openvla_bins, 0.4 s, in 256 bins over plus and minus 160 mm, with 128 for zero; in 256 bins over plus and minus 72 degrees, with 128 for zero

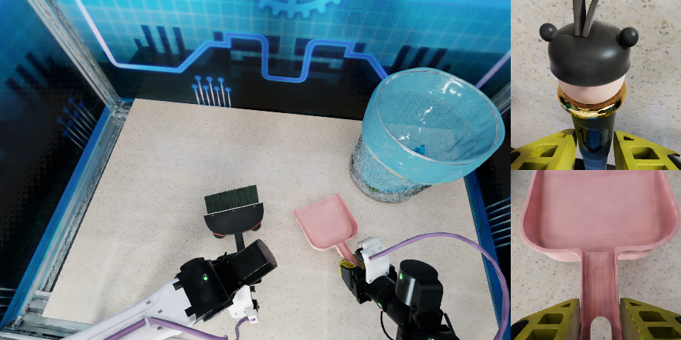R 225 217 651, -31 -27 91, 92 -31 23, 24. L -31 214 649, 15 8 98, -95 28 13, 23. Camera 763, -1 -45 -89

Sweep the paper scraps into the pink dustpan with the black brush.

129 142 143 123 129 124 0 128 134 134 127 128 131 0
